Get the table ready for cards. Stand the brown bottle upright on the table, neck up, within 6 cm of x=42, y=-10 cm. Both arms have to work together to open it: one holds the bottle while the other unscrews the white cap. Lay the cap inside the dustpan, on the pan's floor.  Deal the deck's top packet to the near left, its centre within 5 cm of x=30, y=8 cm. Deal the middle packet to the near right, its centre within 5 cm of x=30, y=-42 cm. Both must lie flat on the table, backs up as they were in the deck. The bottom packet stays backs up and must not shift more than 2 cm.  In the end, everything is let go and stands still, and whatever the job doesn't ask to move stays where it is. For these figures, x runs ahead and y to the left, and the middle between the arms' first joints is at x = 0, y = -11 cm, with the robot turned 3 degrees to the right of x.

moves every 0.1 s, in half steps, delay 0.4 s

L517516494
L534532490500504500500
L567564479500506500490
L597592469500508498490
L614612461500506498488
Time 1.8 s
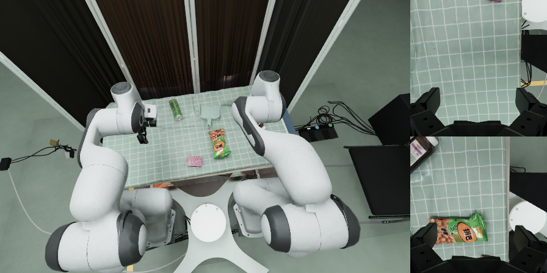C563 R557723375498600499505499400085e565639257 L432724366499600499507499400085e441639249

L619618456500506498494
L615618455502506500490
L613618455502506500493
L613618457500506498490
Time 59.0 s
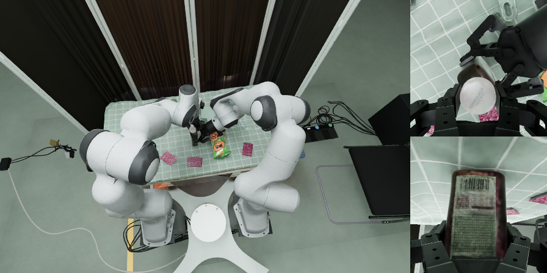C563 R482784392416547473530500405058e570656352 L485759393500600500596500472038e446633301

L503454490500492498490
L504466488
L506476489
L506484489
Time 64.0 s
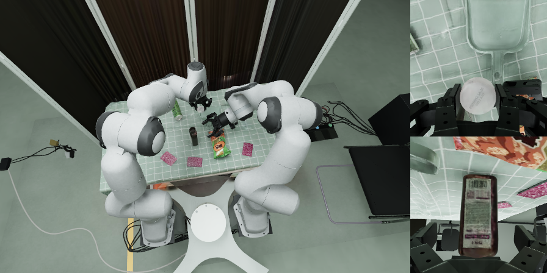C563 R503773399416547473530500405085e575650344 L497755425503600501600498491038e447644326

R612424406 L524632576497494506490
R594434416 L513624554499494506490
R570450431 L505592541501494506490
R550464440 L501564534503494504490
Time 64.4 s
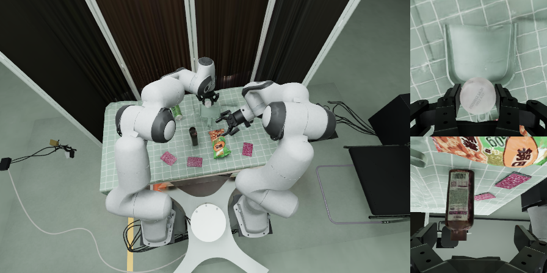C563 R523761393415546473530498405085e576642331 L507766441503600500599497489038e452658343

R528478455 L498530532503494504490
R513488465 L496510530505494505490
R506494473 L496500528505494505490
R501496474504498503500 L495498524503494504490
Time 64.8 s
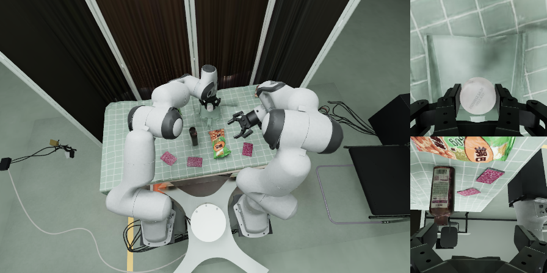C563 R537752384416547473529498404085e573636320 L510784445502600498599498488038e456671352

R503498476503498504500 L495502522503494504490
R503498480 L495502520503494504490
R504498488 L496504516501494504490
R503498494 L499504510
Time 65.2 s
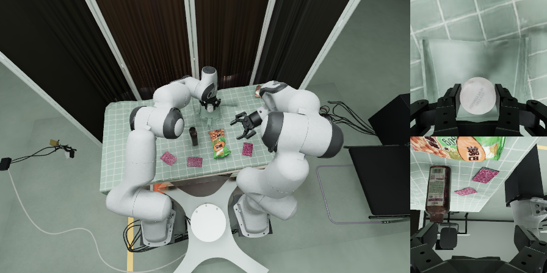C563 R539750382416548473529498404085e571635317 L510786447502600498599498489038e457673353

L499504504
hold
R496498503
R496500503 L501498496
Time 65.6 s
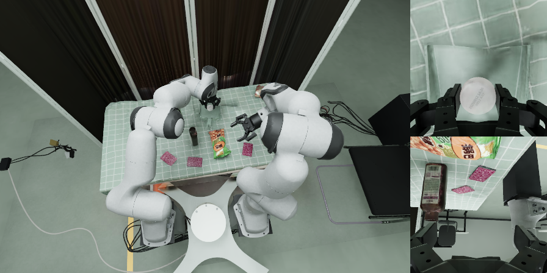C563 R540750379416547473530499405085e571635316 L510786449501600500600499491038e457674353

R496500503 L501496496
R497500504 L501498496
hold
R499500504
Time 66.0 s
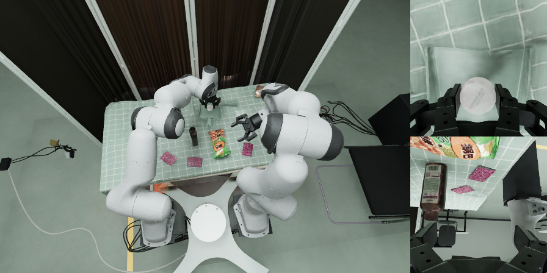C563 R540750379416547473530500405085e570634315 L510787449500600500600500492038e457675354

R499500504
R499500504
R499500504
R499500504
R499500504
R499500504
R499500504
R499500504
R499500504
R499500504 L498506498
L498514498
L498530498
L498544500
L499550504
L499552508
